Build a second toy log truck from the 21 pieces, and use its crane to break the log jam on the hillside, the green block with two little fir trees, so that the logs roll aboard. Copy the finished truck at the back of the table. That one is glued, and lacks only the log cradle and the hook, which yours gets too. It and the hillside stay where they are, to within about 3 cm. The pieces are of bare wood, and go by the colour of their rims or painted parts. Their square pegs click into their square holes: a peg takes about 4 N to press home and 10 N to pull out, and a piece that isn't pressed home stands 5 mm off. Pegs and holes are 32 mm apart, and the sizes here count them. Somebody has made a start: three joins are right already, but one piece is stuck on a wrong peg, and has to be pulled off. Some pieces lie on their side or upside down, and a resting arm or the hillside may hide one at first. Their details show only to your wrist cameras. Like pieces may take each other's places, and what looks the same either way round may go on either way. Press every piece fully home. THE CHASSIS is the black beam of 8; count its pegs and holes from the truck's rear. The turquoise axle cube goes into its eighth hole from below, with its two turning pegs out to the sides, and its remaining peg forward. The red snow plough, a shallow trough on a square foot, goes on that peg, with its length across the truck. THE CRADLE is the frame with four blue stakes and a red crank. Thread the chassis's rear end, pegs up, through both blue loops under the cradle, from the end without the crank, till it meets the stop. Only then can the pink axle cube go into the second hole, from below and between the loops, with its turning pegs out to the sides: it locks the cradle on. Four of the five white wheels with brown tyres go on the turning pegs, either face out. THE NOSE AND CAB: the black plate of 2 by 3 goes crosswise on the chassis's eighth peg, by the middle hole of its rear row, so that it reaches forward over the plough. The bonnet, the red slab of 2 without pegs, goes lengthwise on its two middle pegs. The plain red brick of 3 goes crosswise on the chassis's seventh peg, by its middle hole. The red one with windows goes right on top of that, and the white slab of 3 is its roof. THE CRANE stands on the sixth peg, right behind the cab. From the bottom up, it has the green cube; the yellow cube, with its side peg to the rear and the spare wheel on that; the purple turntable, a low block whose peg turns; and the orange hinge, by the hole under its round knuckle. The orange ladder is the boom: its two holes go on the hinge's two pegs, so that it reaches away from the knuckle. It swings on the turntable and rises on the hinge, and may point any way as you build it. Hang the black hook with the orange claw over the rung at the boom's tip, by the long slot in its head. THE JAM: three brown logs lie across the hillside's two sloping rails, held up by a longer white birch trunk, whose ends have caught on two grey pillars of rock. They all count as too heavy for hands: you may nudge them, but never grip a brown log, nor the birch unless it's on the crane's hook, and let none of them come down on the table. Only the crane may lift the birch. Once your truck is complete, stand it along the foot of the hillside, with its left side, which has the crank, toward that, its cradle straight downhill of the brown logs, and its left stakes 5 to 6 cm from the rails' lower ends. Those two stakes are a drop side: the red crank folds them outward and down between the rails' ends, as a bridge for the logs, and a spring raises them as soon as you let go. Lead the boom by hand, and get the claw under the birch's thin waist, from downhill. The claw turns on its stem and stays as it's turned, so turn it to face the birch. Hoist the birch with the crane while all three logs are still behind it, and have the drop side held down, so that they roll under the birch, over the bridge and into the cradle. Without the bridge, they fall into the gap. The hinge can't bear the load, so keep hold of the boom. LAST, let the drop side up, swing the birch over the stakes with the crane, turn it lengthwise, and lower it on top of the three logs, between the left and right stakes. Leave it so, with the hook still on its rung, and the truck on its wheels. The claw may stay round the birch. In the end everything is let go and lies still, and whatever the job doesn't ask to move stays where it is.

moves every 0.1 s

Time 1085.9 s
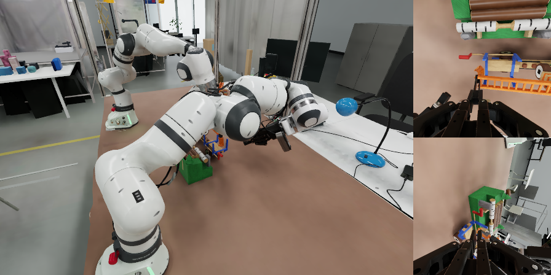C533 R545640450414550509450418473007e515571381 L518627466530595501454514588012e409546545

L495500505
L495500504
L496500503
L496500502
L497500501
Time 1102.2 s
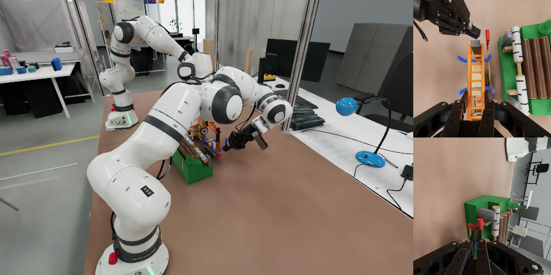C533 R522653453418556485450418472007e502565391 L505638488511596476410500457031e401532560

L500494500496500498490
L499486502489500495490
L496480506483500492490
L492476512480501490490
L486476520479502489490
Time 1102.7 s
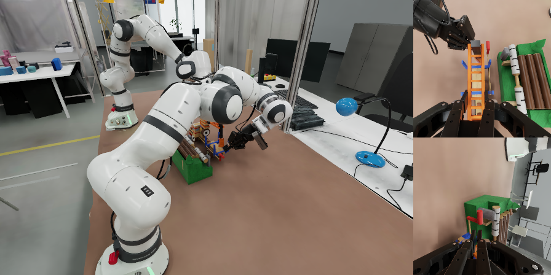C533 R522653453418556485450418472007e502565391 L508633485518589458410498456031e399530564

L480478521482507489490
L476481520484511490490
L473488515490517492490
L472492511495522494490
L471499506501525497490
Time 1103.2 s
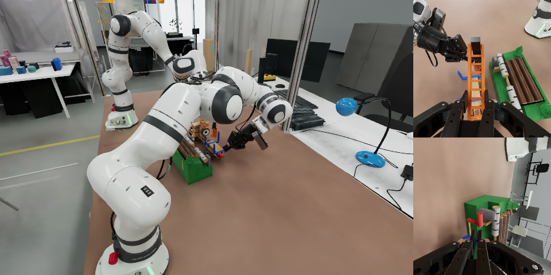C533 R522653453418556485450418472007e502565391 L502627488518578440404499471031e394526570

L472502503505526499490
L477508499512522501490
L482514497518517502490
L490512497515511502490
L496513495515506502490
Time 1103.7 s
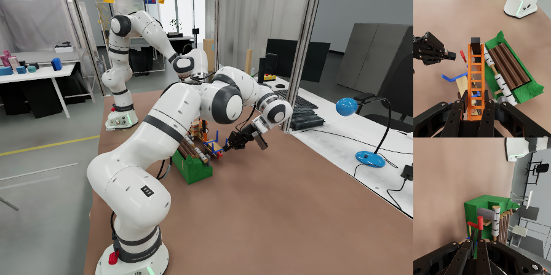C533 R522653453418556485450418472007e502565391 L496630486505585448400501492031e395526570

L498513497515504502490
L499514498516502503490
L499512499514502503490
L499511500512501502490
L500511502512501502490
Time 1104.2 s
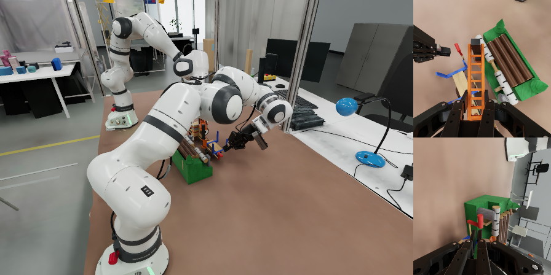C533 R522653453418556485450418472007e502565391 L495634484504592460400502495031e398529566

L499511503513501502490
L499509504511500502490
L499508504510500502490
L499508505509500502490
L499506506508500502490
